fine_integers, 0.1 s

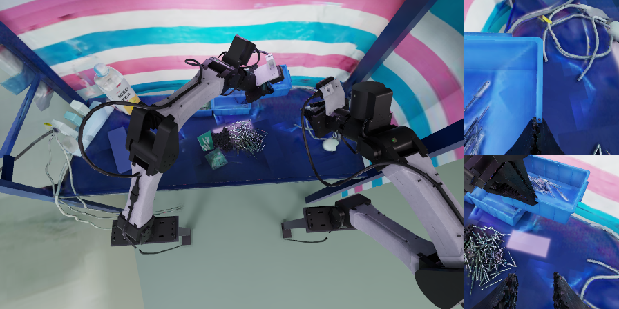R 285 -200 226, 68 38 -62, 48 -88 -1, 28. L 405 -119 144, 8 -76 -64, -100 -9 -2, 2. Camera -28 34 798, 32 -2 -95, -7 -100 0
28536,-20017,22610,-25653,-6461,-12337,2817,40502,-11891,14411,17854,-16499,8505,187

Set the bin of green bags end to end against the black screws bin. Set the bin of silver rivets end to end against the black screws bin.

28190,-23175,22663,-26535,-5167,-12373,2868,40037,-13351,12613,17594,-17040,7665,0
